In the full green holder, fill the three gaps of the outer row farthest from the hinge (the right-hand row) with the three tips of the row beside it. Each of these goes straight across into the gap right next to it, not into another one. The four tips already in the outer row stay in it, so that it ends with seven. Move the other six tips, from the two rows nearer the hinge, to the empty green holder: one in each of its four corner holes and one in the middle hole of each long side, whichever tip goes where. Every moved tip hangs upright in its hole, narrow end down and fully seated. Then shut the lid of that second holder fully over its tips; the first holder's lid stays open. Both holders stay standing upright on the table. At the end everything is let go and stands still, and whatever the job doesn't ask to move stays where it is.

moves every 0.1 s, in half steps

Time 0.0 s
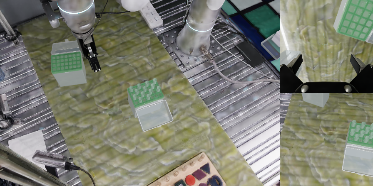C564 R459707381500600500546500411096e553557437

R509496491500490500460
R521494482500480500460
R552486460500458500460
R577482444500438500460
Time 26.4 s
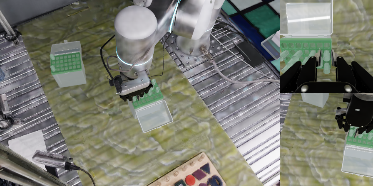C564 R501716348500600501592500538022e555557433

R498500499499500502478
R498500499499500502478
R499500502500500500479
R500498500500500500486
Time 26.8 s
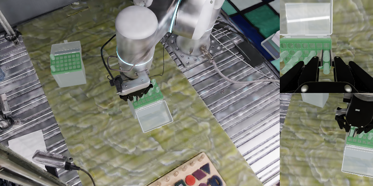C564 R500716348499600500592501539014e556557433

R500498500500500500486
R500498500500500500486
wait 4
R497486496497500501490
R498472492
R496448491
R494432490
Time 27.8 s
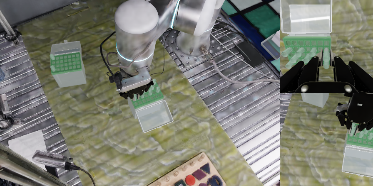C564 R501709348499600500592500539014e558557436

R492422489
R494422490
R494424490496500503490
R492424489
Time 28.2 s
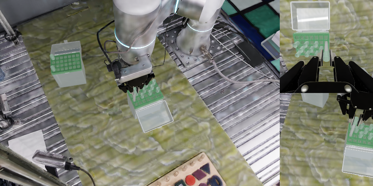C564 R500696347499600500592501539014e564556443

R494412490
R492400489495500502490
R482394495
R477394508499502502490
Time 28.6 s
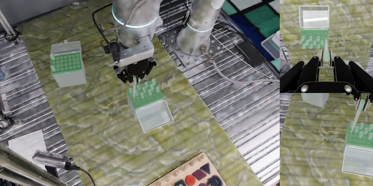C564 R500678348499600500592501540014e568556448

R435436535
R393474548500502500490
R369502571501506498490
R365510569501506498490
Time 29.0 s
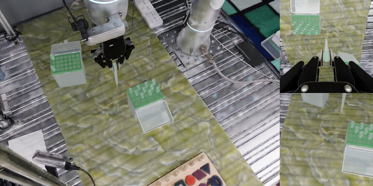C564 R481672358500600500591500541014e566556446

R364508566500506500490
R365506562
R365506562499506502490
R362506563501506503490
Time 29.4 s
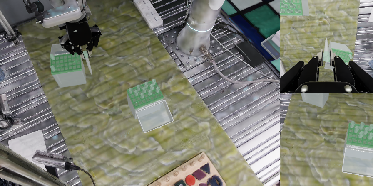C564 R460673368500600500591500541014e559556440

R364508564
R367508565
R396524554
R425542543501504498490
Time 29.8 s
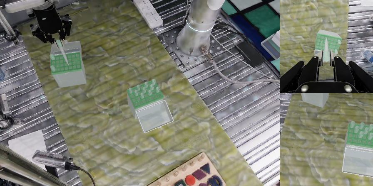C564 R436675380499600500592501539014e547559434

R461546517
R480540503
R493522496
R498510499
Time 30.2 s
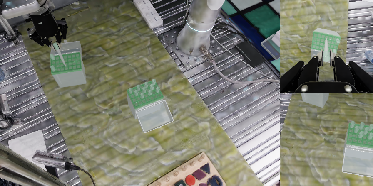C564 R431682382500600501592500539014e542560431

R497504498
R497504498
R497504498
R497502498
hold
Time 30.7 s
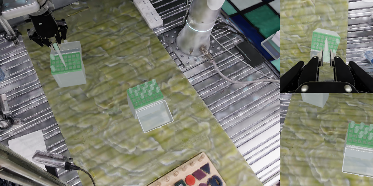C564 R431682382500600501592500539014e542560431

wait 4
R500506500
R502512501
R505518503
R505520503
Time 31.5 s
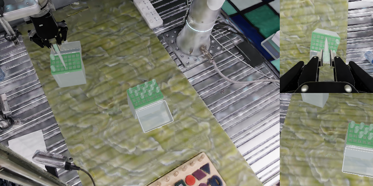C564 R431684382499600500592501539014e542560430

R505522503
R507526504
R508548507
R508566507502500497490
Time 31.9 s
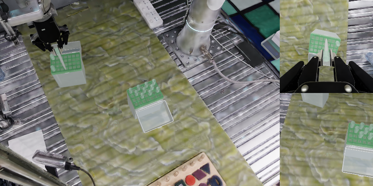C564 R431690382499600500592501539014e540561430

R513582510
R508584507
R508584507
R508584507
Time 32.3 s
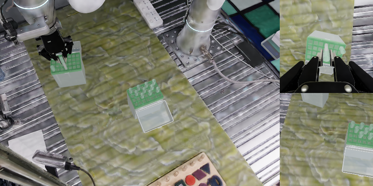C564 R431705382499600500592500539014e535563426

R507568504
R505552503500500500490
R500534500
R502526501
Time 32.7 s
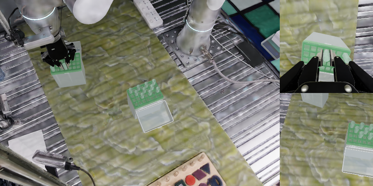C564 R431714382499600500592501539014e532565424

R500516500
R500506500
hold
hold
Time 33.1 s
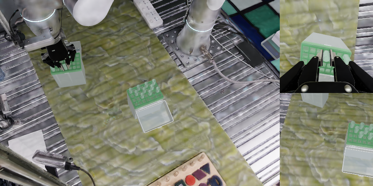C564 R431716382499600500592501539014e531566423

R502502501500500500514
R502502501500500500508
R502502501500500500508
hold
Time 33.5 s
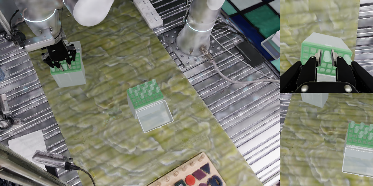C564 R431716382499600500592501539022e531566424

hold
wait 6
R497484498
R491468495499500502500
R498438495
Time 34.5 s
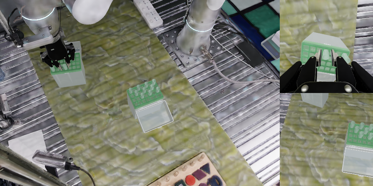C564 R431713382499600500592501539022e533565425

R511418497
R561438477
R605466460500498500500
R644494448502494497500
